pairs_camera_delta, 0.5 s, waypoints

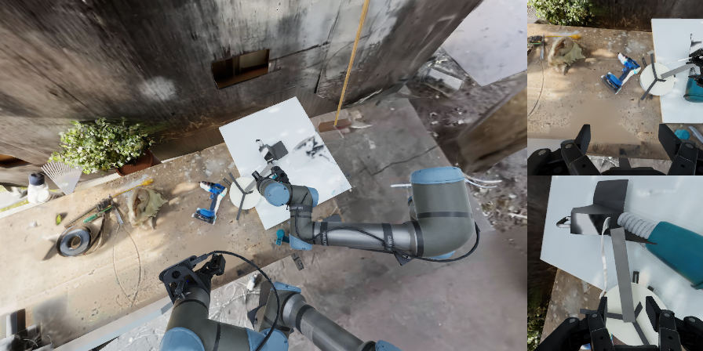R -16 27 960, -18 -13 98, 62 76 21, 53. L -192 264 620, -19 -13 97, 90 -43 11, 88. Camera 1093, -1 -29 -96

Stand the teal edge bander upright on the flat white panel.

R: position x=-14 y=+5 z=+22 rotation rx=+4.2 ry=+12.0 rz=-3.2 grip=-1
